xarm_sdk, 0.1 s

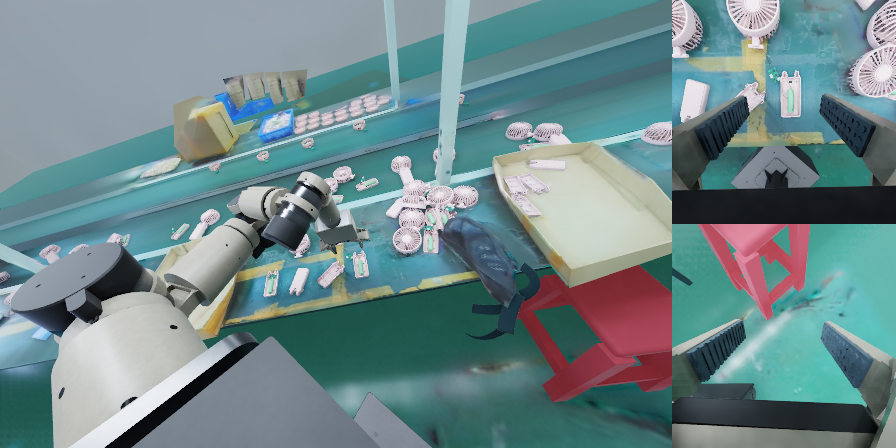R 504 -443 -144, 52 -3 -85, -4 -100 1, 76. L 493 365 128, 22 20 -95, 69 -73 1, 70. Base. Head 41 52. Camera 247 33 642, 41 58 -70, 61 -75 -26
right.set_servo_cartesian([504.1, -443.1, -144.0, 179.1, -31.5, -1.9])
right.set_gripper_position(850)
left.set_servo_cartesian([492.9, 365.4, 127.7, 179.6, -17.3, 43.4])
left.set_gripper_position(782)
base.move(0.0, 0.0, 0.0)
head.move(41.2, 51.7)

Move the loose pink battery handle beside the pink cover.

finish()
